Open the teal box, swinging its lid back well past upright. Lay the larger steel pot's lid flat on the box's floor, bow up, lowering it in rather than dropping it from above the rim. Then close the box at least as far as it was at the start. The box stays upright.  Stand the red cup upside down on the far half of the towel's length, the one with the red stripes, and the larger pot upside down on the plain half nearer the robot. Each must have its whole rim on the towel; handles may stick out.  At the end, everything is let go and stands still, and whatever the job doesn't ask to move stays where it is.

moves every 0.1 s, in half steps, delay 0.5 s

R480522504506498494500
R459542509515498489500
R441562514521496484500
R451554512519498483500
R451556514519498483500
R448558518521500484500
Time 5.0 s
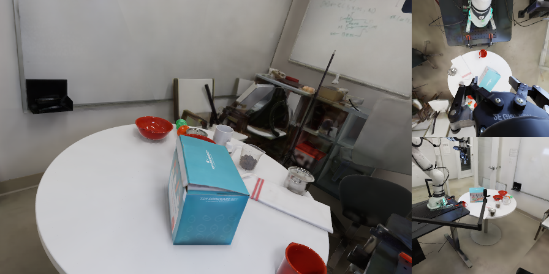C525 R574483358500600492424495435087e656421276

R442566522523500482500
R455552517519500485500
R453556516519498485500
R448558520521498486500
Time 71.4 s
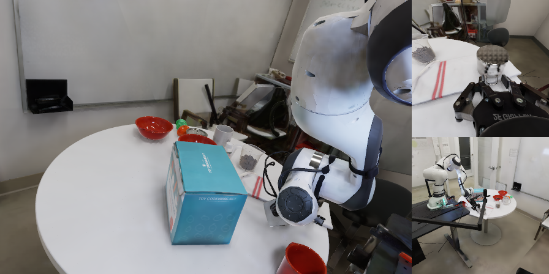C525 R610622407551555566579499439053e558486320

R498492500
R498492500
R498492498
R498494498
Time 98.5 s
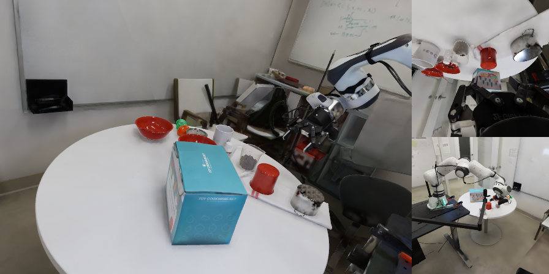C525 R599586446441570459559502419087e651475373

R500506502
R500506502
R500504504
R500502504
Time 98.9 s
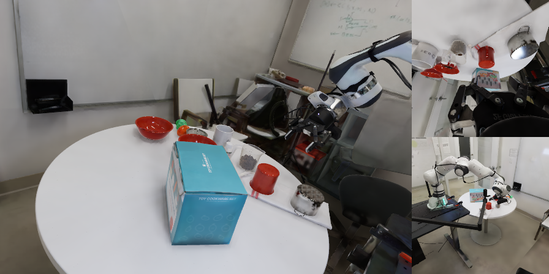C525 R599584445442570459558499418087e651473372

R498502504
R498502504
R498502504
R498502504
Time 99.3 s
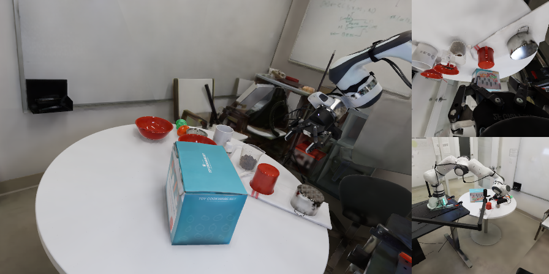C525 R600585444442571459557499418087e651472372

R498502504
R498502504
R500502504
R500502504
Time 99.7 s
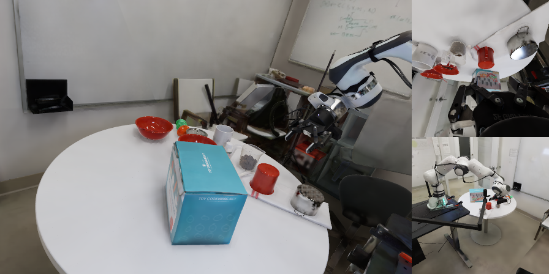C525 R600585444442571459557499418087e651472372

R500500504
hold
hold
hold
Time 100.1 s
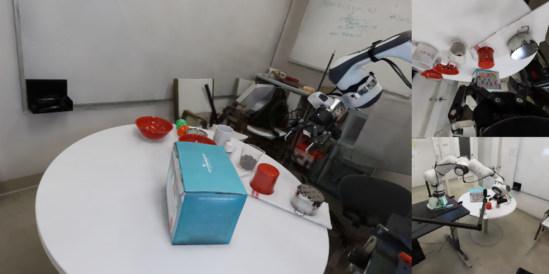C525 R599585444442571459557499418087e651472372

hold
hold
hold
hold
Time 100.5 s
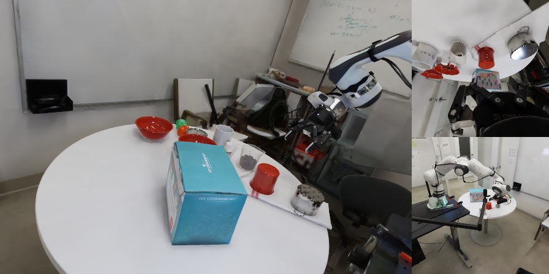C525 R599585444443571459557499418087e651472372

done
